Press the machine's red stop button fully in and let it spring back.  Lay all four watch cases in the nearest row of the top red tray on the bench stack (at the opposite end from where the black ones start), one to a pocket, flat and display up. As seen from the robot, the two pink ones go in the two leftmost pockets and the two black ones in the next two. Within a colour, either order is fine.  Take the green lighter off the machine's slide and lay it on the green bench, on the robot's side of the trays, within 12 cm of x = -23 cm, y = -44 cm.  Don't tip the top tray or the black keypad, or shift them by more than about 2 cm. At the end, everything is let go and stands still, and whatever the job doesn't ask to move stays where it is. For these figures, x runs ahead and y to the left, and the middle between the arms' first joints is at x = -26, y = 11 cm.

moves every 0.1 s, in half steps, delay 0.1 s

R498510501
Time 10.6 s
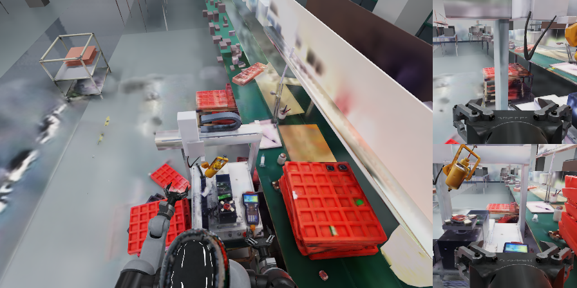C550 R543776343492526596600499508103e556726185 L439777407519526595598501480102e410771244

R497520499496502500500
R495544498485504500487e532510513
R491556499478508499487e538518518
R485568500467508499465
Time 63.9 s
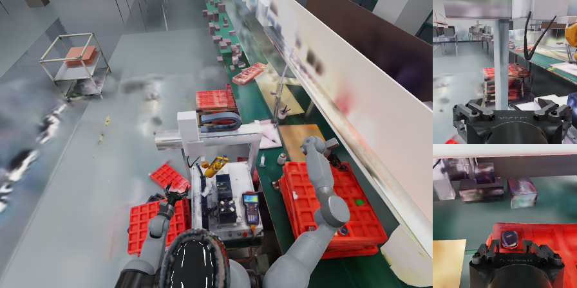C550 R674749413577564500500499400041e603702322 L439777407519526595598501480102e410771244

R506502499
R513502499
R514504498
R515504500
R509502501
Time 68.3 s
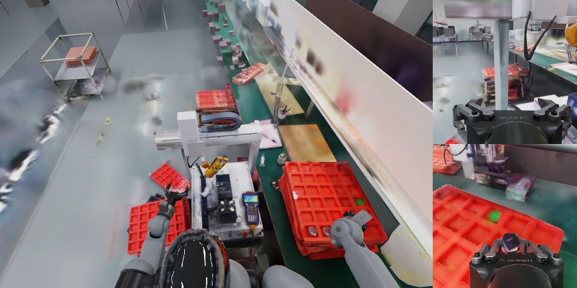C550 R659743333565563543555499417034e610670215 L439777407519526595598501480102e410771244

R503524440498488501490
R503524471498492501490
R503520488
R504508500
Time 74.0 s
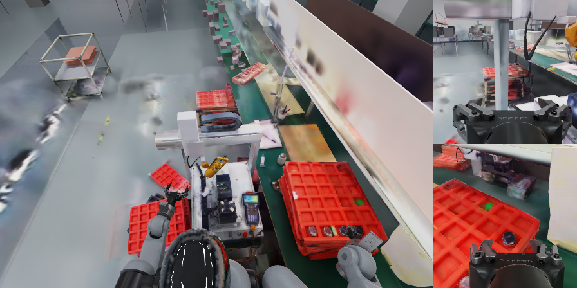C550 R649734317562563546560499420069e587660196 L439777407519526595598501480102e410771244

hold
hold
hold
hold
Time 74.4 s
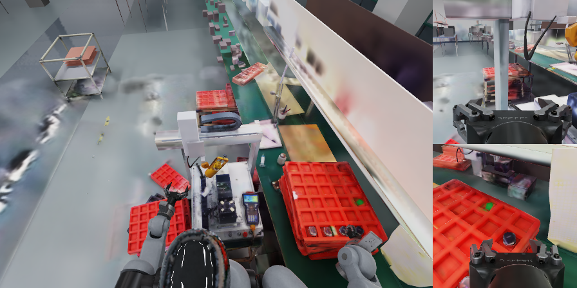C550 R649734318562563546560499420069e587660196 L439777407519526595598501480102e410771244

hold
hold
hold
hold
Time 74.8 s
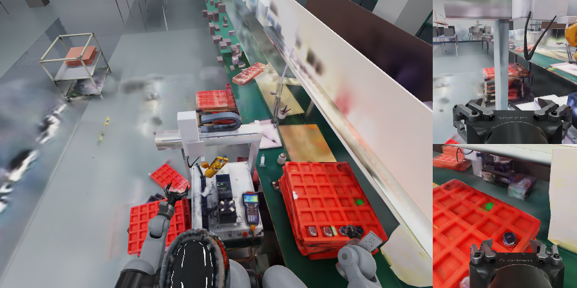C550 R649734318562563546560499420069e587660196 L439777407519526595598501480102e410771244

hold
hold
hold
hold
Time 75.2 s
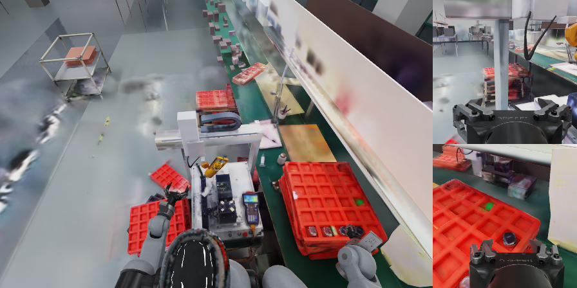C550 R649734318562563546560499420069e587660196 L439777407519526595598501480102e410771244

done
